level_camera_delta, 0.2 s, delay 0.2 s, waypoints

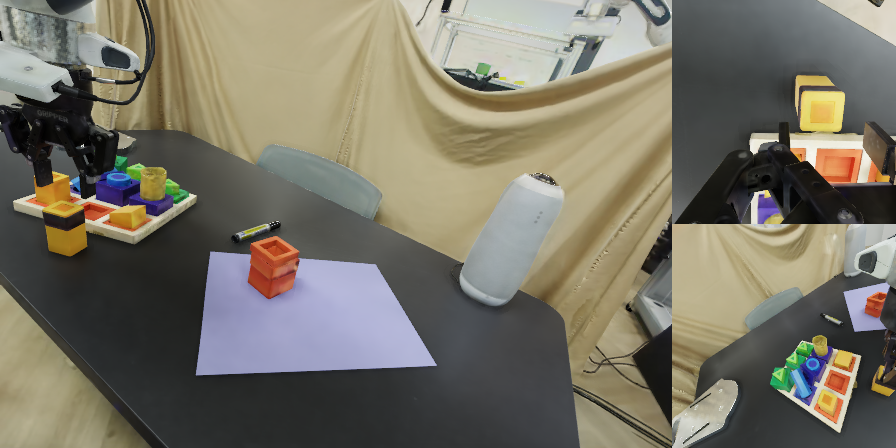R -330 244 452, 0 100 3, -100 -1 7, 58. Camera 347, 11 41 90, 97 -25 0

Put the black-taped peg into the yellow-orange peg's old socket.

R498518492497502500499
